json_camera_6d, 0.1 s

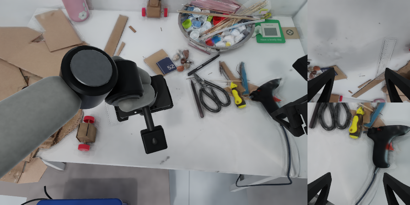R 306 16 481, -18 3 98, 90 -40 18, 71. L -26 7 497, -4 23 97, -96 25 -9, 70. Camera 575, -3 -47 -88
{"right": {"position": [0.306, 0.016, 0.481], "rotation": [-0.403, -0.914, -0.046, 0.897, -0.404, 0.181], "gripper": 0.071}, "left": {"position": [-0.026, 0.007, 0.497], "rotation": [0.267, 0.940, -0.210, -0.963, 0.253, -0.094], "gripper": 0.070}}

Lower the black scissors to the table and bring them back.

{"right": {"position": [0.306, 0.016, 0.481], "rotation": [-0.403, -0.914, -0.046, 0.897, -0.404, 0.182], "gripper": 0.071}, "left": {"position": [-0.031, 0.008, 0.496], "rotation": [0.275, 0.938, -0.213, -0.961, 0.259, -0.100], "gripper": 0.071}}
